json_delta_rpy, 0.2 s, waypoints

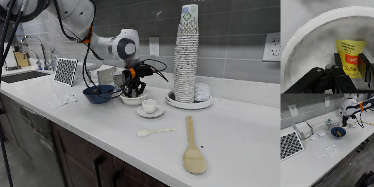R 713 -50 16, 0 0 -100, -81 59 0, 28. Camera 114 -554 339, 74 57 -35, 59 -80 -5

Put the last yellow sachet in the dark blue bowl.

{"arm": {"position": {"x": -1.1, "y": -1.1, "z": 36.8}, "rotation": {"roll": 0.5, "pitch": 0.0, "yaw": -4.1}, "grip": 0.00}}
